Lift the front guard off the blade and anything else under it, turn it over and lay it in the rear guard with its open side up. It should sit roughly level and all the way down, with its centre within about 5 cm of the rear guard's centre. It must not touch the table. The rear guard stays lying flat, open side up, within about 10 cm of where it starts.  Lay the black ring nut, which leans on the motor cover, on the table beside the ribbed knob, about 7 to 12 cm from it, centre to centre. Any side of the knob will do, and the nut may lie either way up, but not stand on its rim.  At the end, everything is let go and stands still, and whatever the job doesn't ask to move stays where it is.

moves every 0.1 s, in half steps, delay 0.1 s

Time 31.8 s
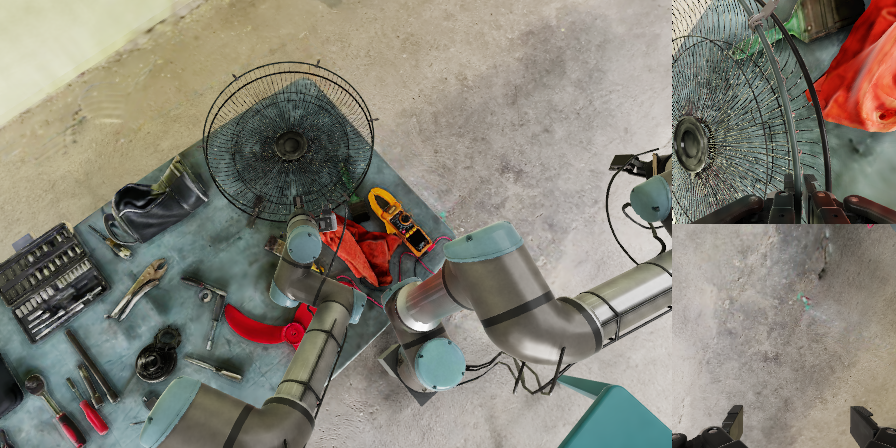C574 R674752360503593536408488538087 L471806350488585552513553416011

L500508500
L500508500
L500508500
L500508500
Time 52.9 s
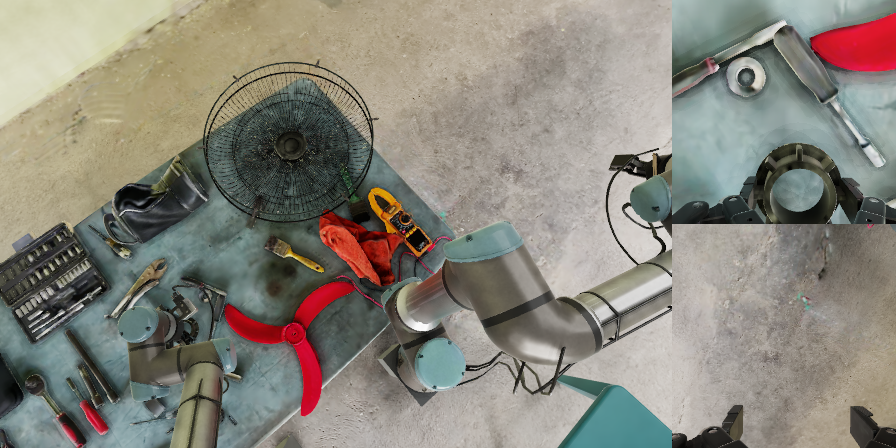C574 R674752360503593536408488538087 L394819265500600500567500425070

L534456427500486500490
L527472434500488500490
L522482443500490500490
L520488447500490500490
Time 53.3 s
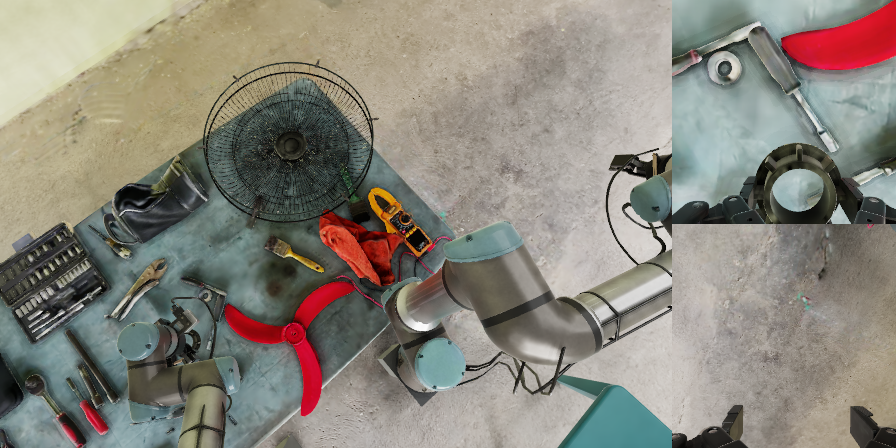C574 R674752360503593536408488538087 L398813257500600500571500430070

L519490449499492499490
L515494462499494499490
L513496460499494499490
L512500459500494500490
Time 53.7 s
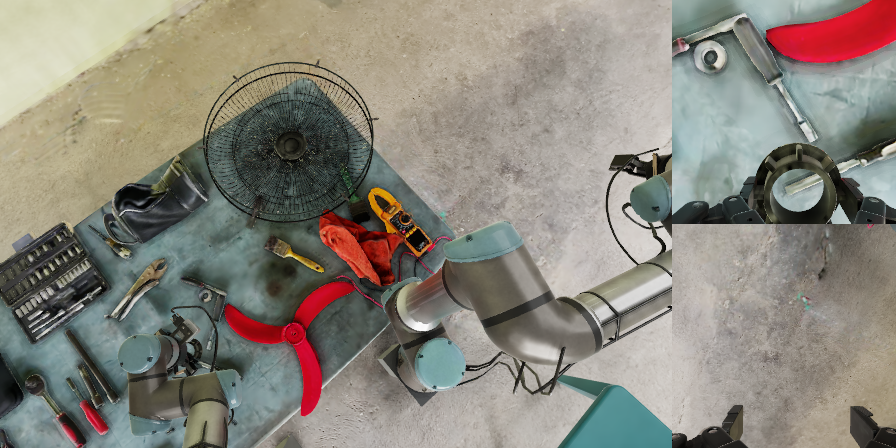C574 R674752360503593536408488538087 L400811251500600500573500432070

L512500456500492500490
L512502453500492500490
L512502453500492500490
L512502450500492500490
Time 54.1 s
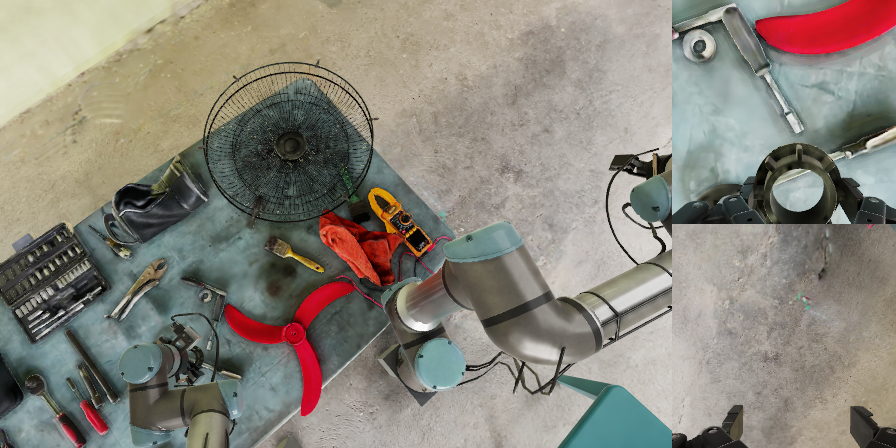C574 R674752360503593536408488538087 L401811246500600500575500434070

L509502462500494500490
L508504463500494500490
L506506465500494500490
L505508463500492500490
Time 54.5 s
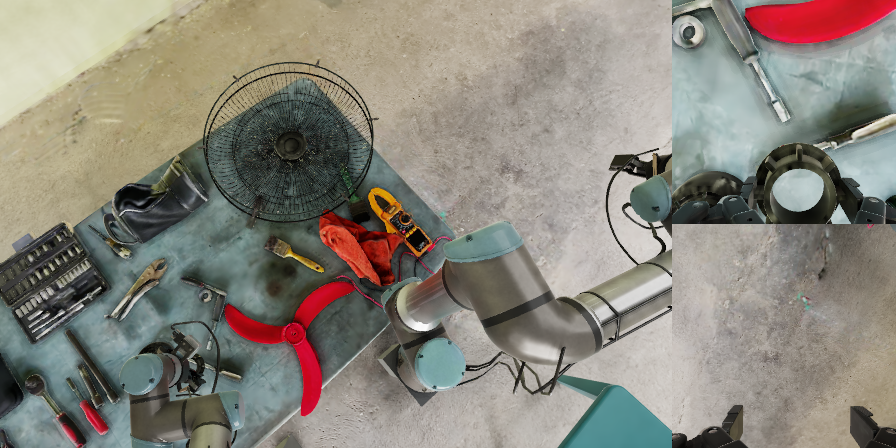C574 R674752360503593536408488538087 L403811241500600501577500437070

L505510463500492500490
L504510465500492500490
L504510467500494500490
L504510470500494500490
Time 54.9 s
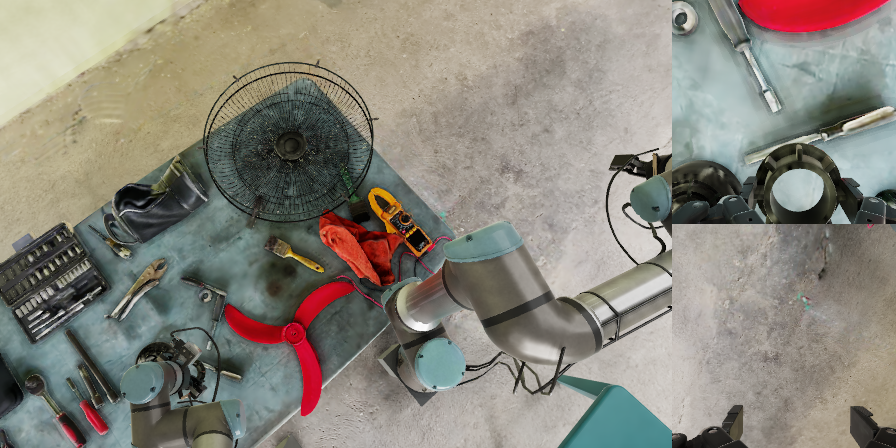C574 R674752360503593536408488538087 L403812237500600501579500439070

L502508472
L502508474499494499490
L502506477
L501506482
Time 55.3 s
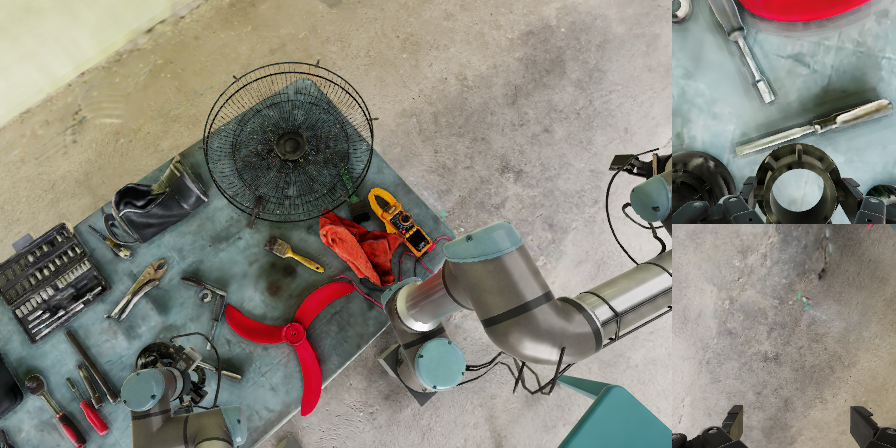C574 R674752360503593536408488538087 L403813234500600501581500441070

L501508484
L500510486
L500510486499498501490
L500510489
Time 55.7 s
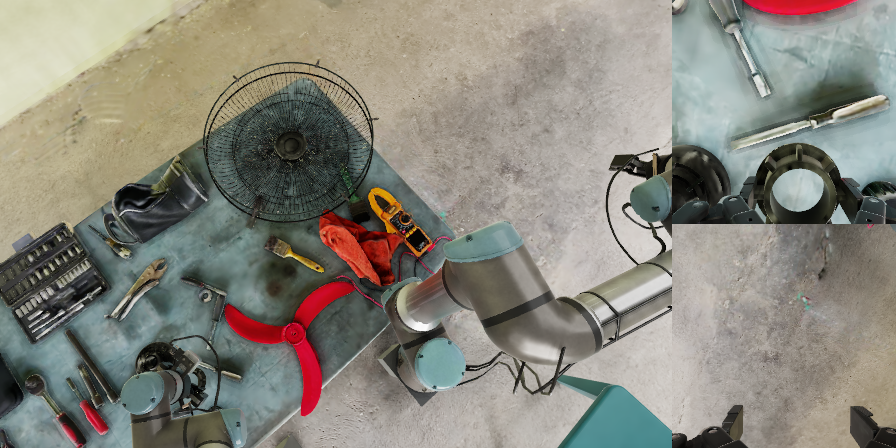C574 R674752360503593536408488538087 L404814232501600500581500442070

L500510489
L500510492
L500510492
L500508492500498500490
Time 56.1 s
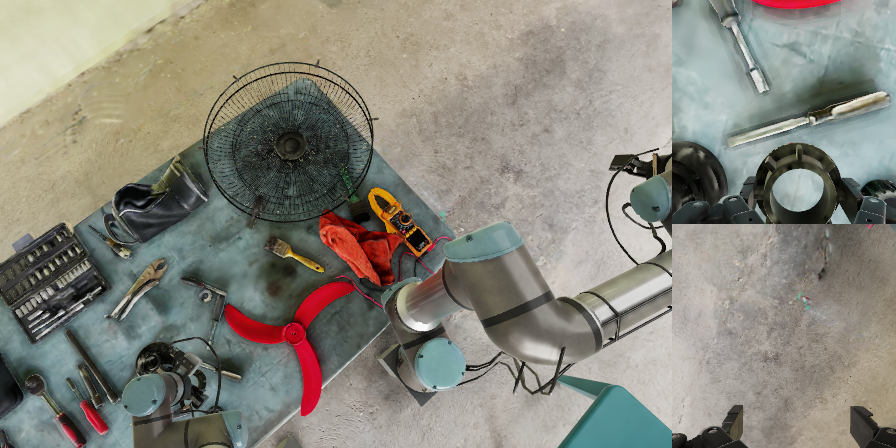C574 R674752360503593536408488538087 L404815231500600500582500442070

L500508492
L500508492
L500510492
L500510494
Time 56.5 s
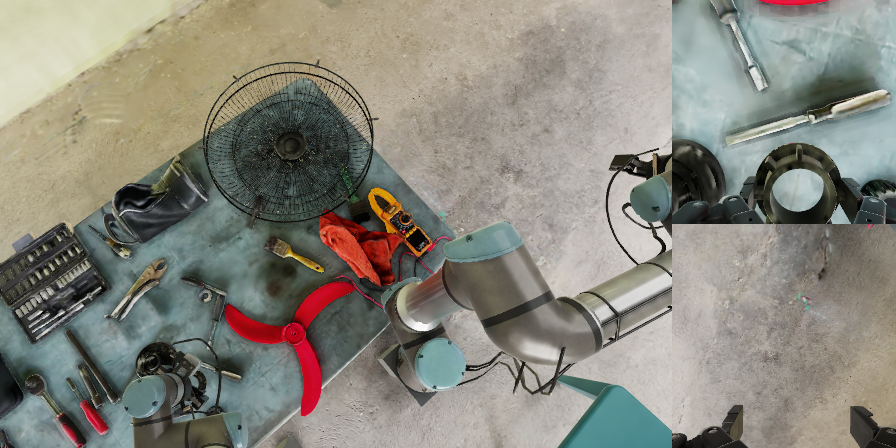C574 R674752360503593536408488538087 L404815231500600500582500443070

L501510493
L501510493
L500510492500498500490
L498508493
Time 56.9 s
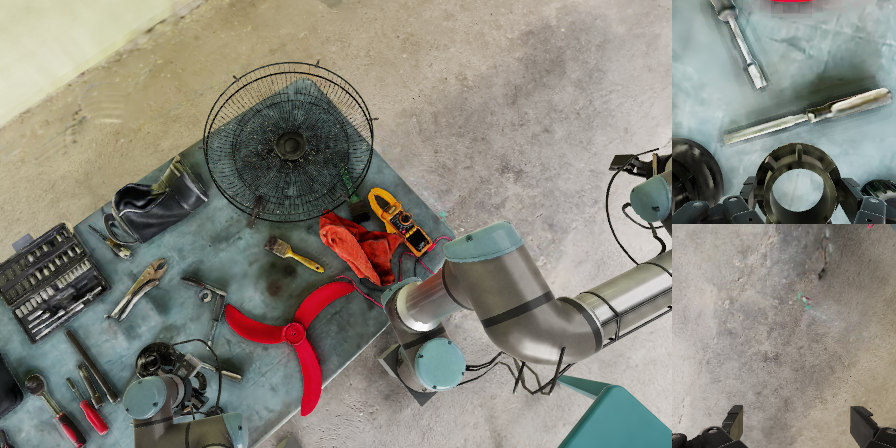C574 R674752360503593536408488538087 L404816230500600500582500443070

L500506494
L499504496
L500504497
L500504497
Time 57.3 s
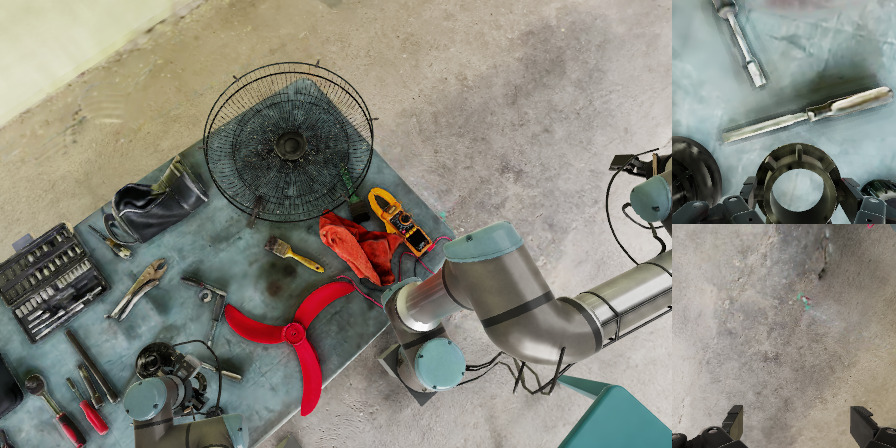C574 R674752360503593536408488538087 L404817230500600501582501443070

L500504497
hold
hold
hold
hold
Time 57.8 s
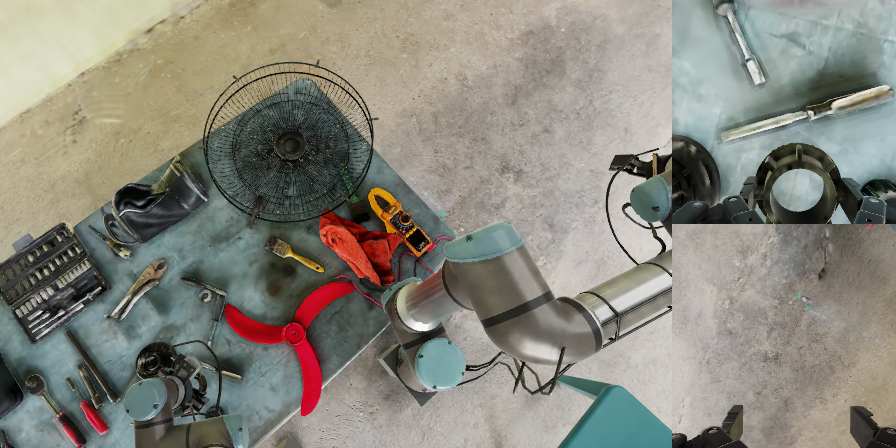C574 R674752360503593536408488538087 L403817229500600500582500443070

hold
L500506500
L500512500
L500516500
L500520500
L500520500
L500520500
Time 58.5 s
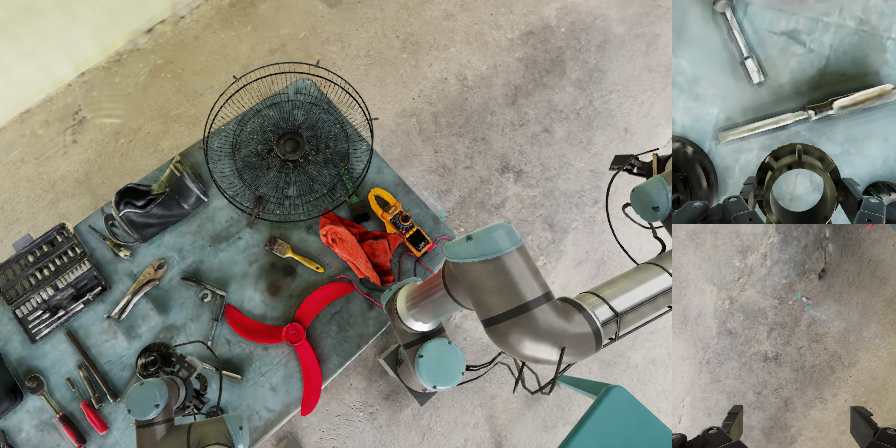C574 R674752360503593536408488538087 L403819229500600500582500443070

L500516500
L500514500
L500514500
L500512500
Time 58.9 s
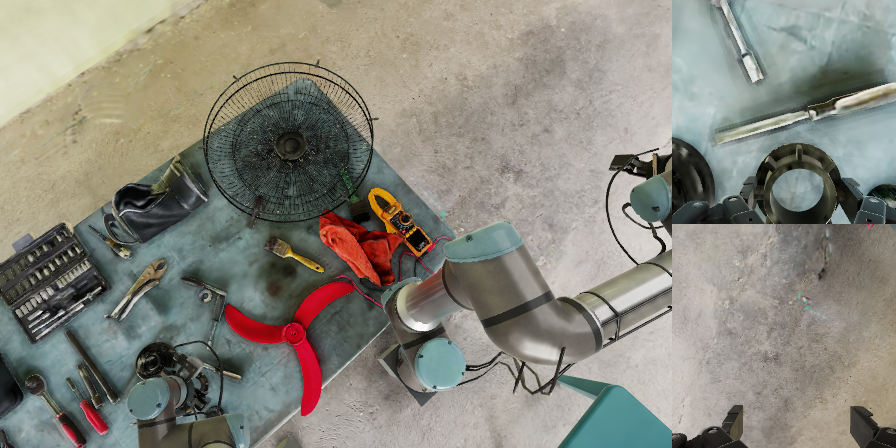C574 R674752360503593536408488538087 L403821229500600500582500443070

L500512500
L500512500
L500510500
L500510500
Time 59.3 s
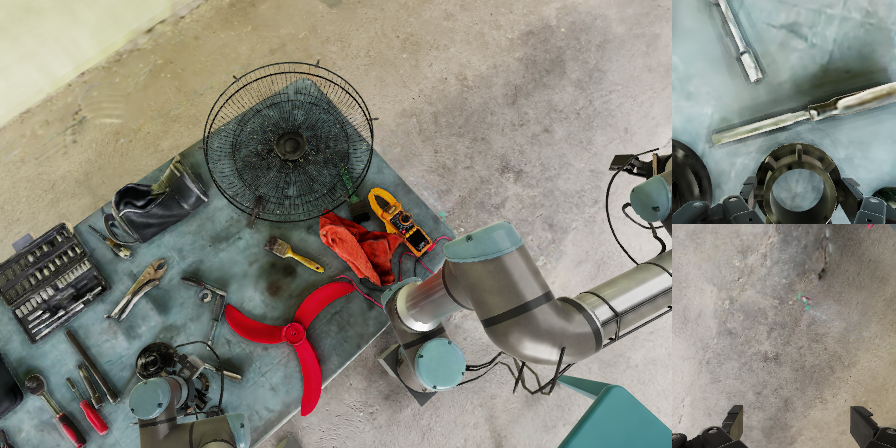C574 R674752360503593536408488538087 L404822229500600500582500443070

L500508500
L500508500
L500506500
L500508500
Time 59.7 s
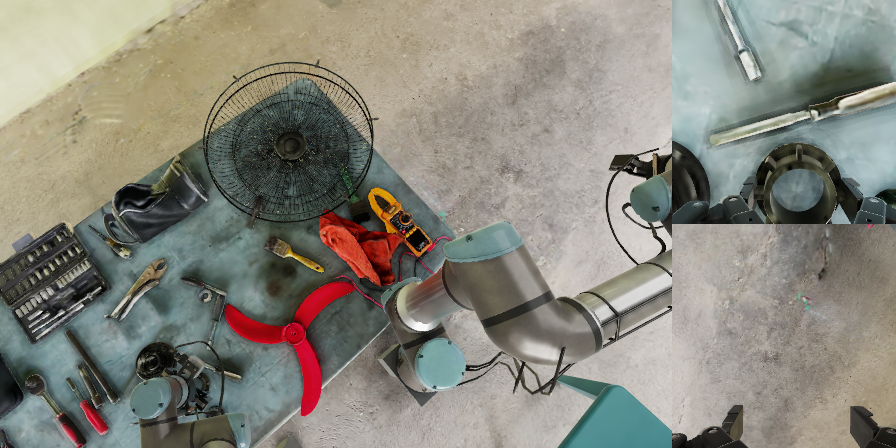C574 R674752360503593536408488538087 L404824229500600500582500443070

L500508500
L500508500
L500508500
L500508500
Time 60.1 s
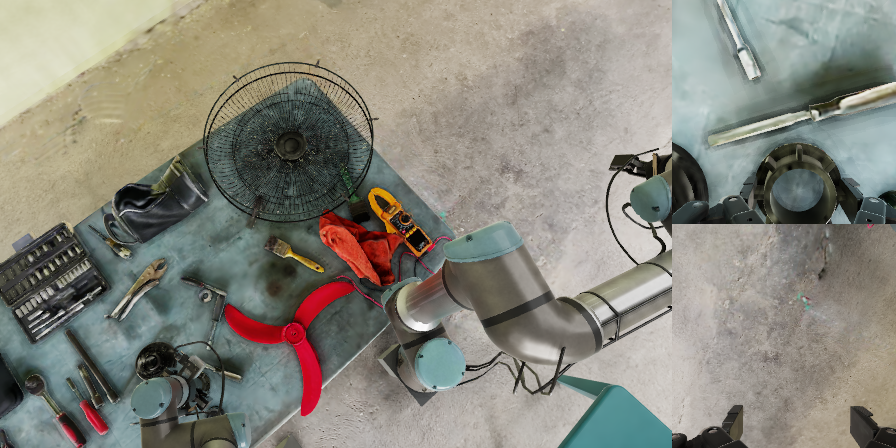C574 R674752360503593536408488538087 L404825229500600500582500443070

L500508500
L500506500
hold
hold
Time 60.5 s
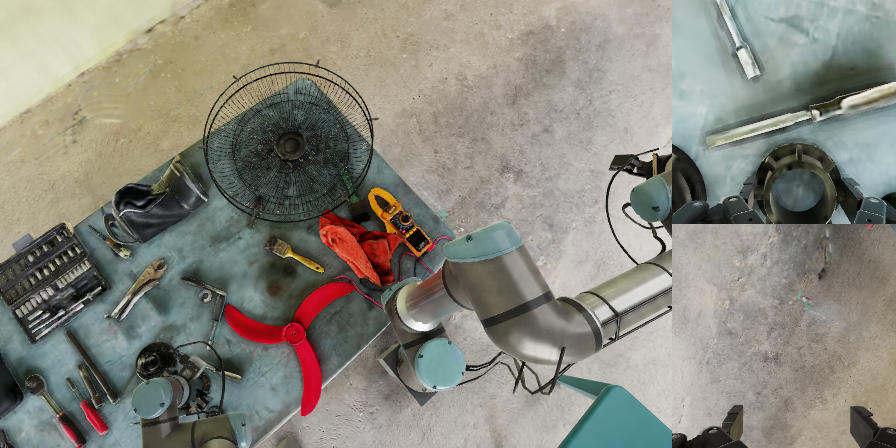C574 R674752360503593536408488538087 L404825229500600500582500443070

hold
hold
L500500500500500500518
L500500500500500500518
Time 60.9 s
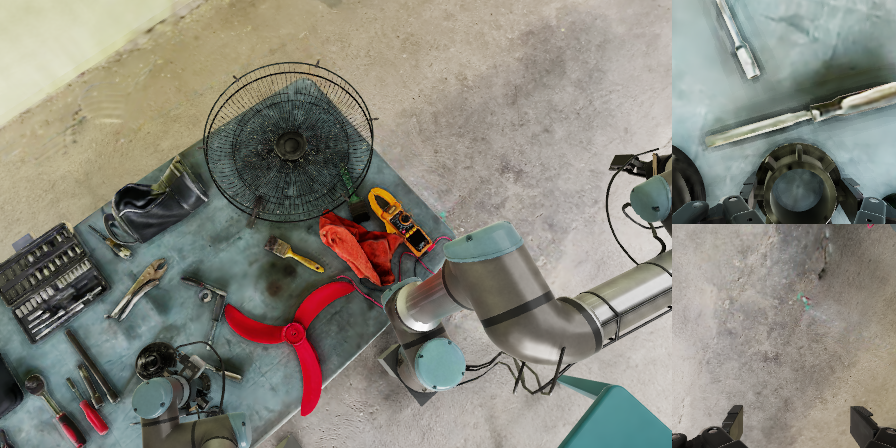C574 R674752360503593536408488538087 L404826229500600500582500443070

L500498500500500500518
L500498500500500500518
L500498500500500500518
L500500500
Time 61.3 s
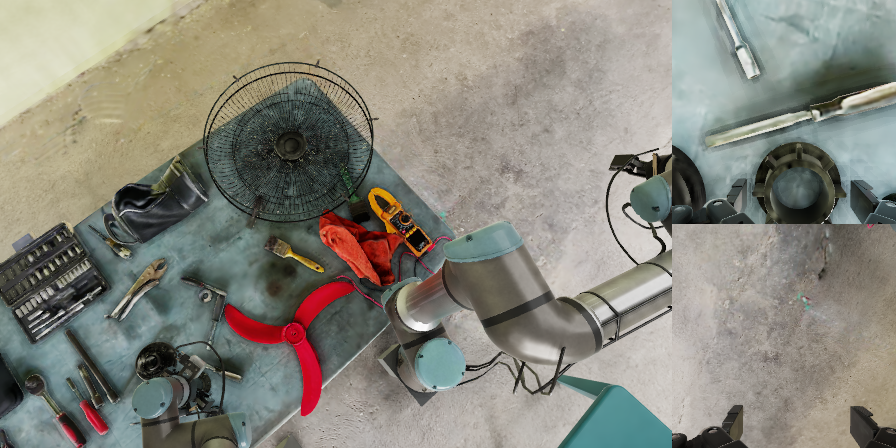C574 R674752360503593536408488538087 L404826229500600500582500443088

L500498503
L500500503
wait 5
L500486500
L500470500
L501436499
L501404499
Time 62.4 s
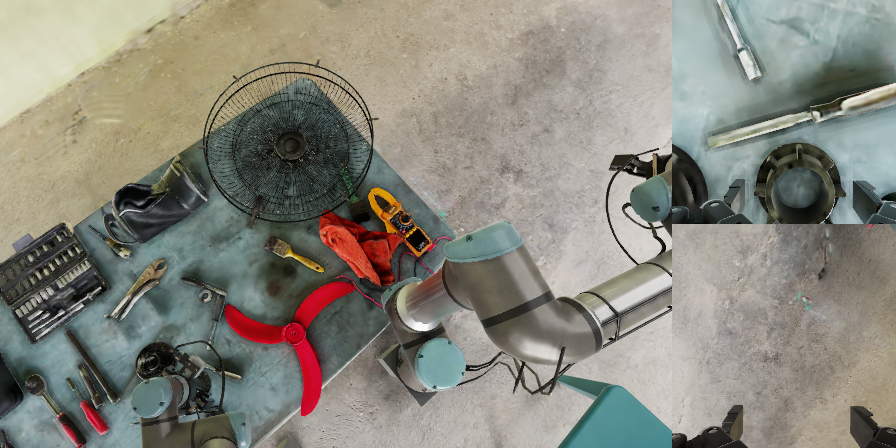C574 R674752360503593536408488538087 L404824230500600500582500443088

L500376497
L500356497
L500348497
L500348497
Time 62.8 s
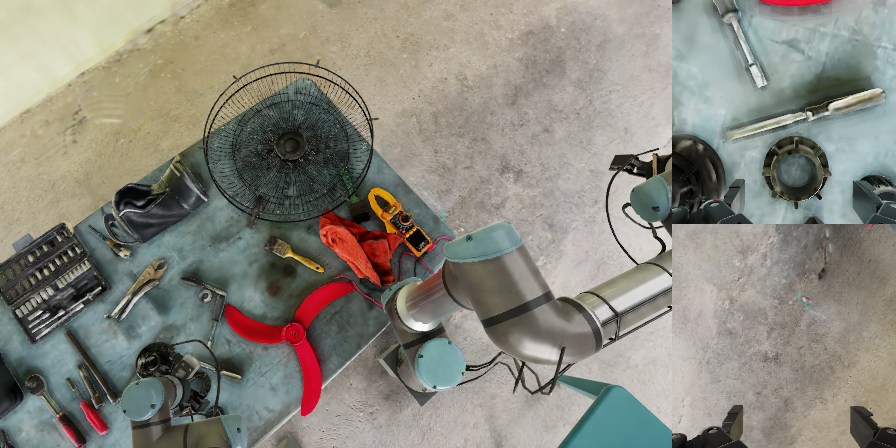C574 R674752360503593536408488538087 L404811230500600500582500443088

L500384497
L500420497
L500454497
L500476497
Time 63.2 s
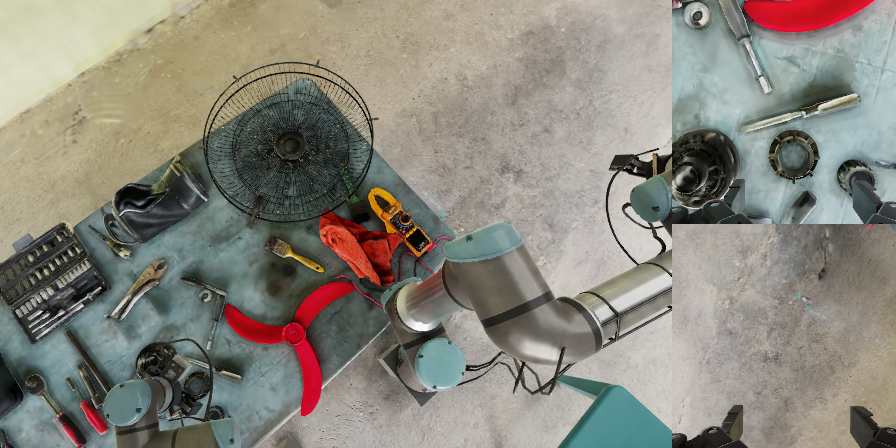C574 R674752360503593536408488538087 L404796230500600500582500443088

L500490497
hold
L499506499
L500510500
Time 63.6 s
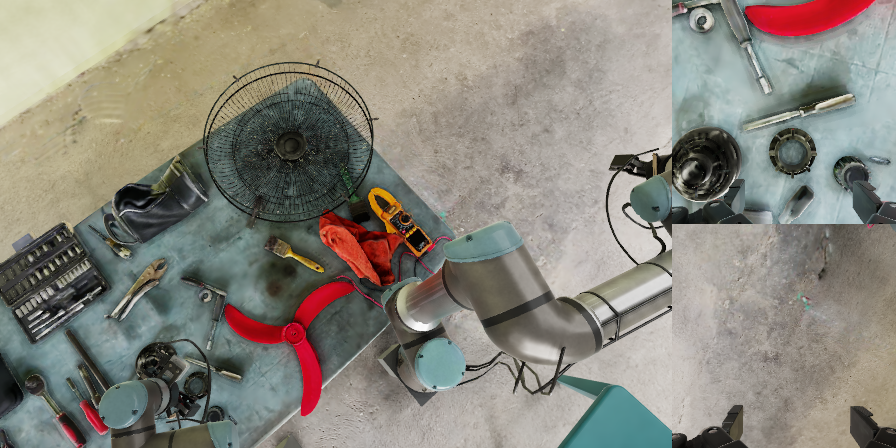C574 R674752360503593536408488538087 L404793229500600500582500443088

L500510500
L500510500
L500508500
hold
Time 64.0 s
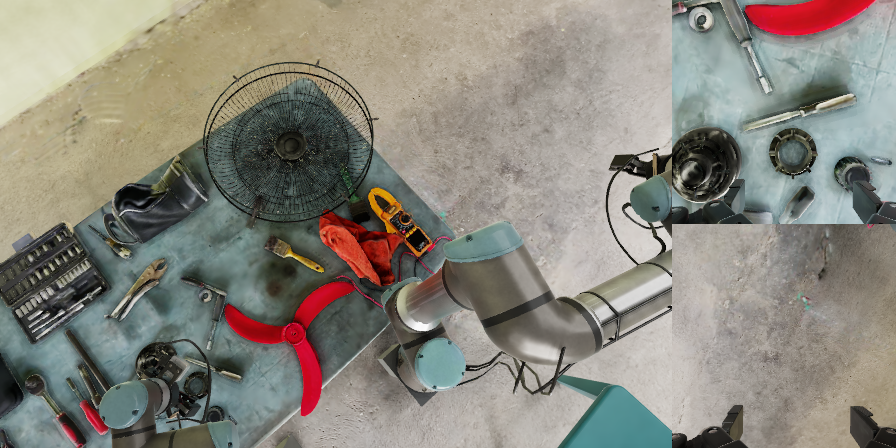C574 R674752360503593536408488538087 L404794230500600501582500443088

hold
hold
hold
hold
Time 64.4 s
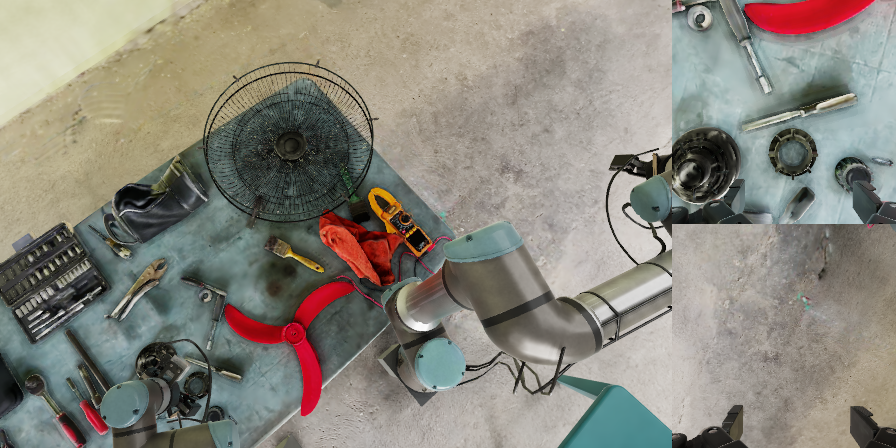C574 R674752360503593536408488538087 L404795230500600500582500443088

hold
hold
hold
hold
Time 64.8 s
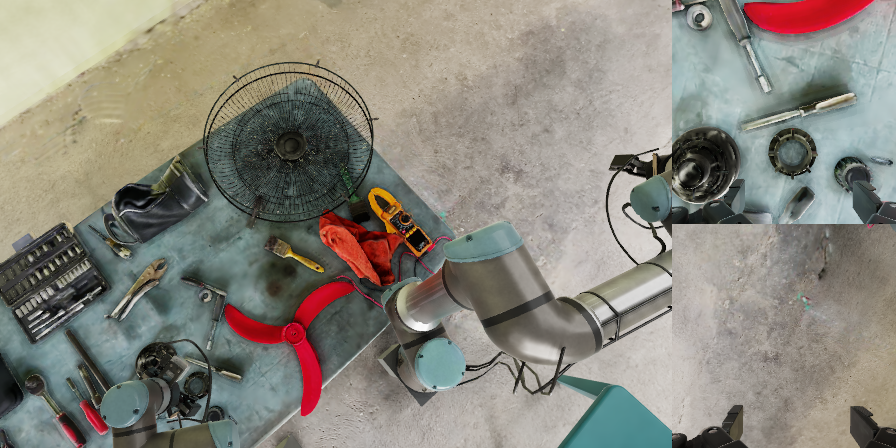C574 R674752360503593536408488538087 L404795229500600500582500443088

hold
hold
hold
hold
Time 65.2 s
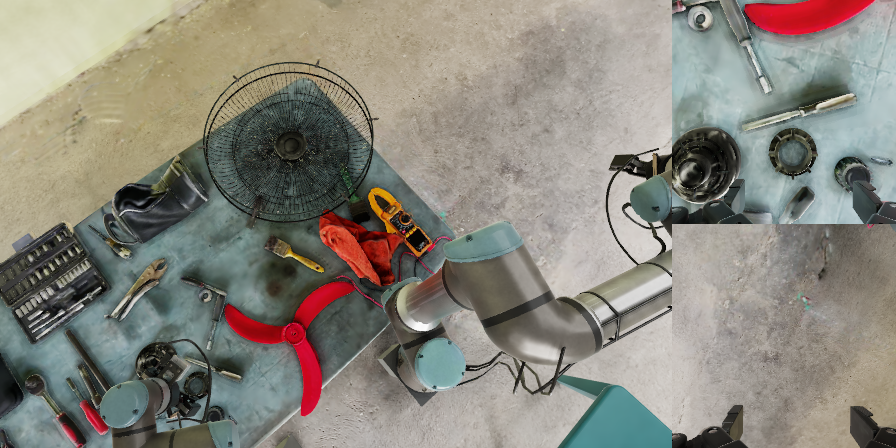C574 R674752360503593536408488538087 L404794230500600500582500443088

hold
hold
hold
hold
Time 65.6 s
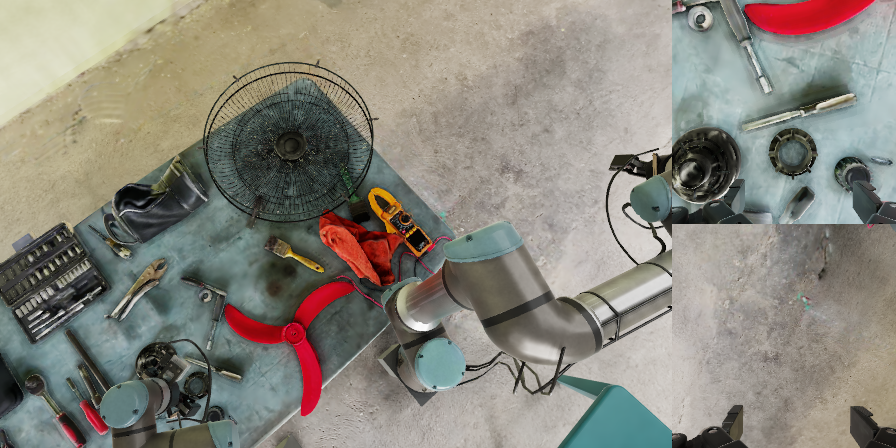C574 R674752360503593536408488538087 L404794230500600500582500443088

done
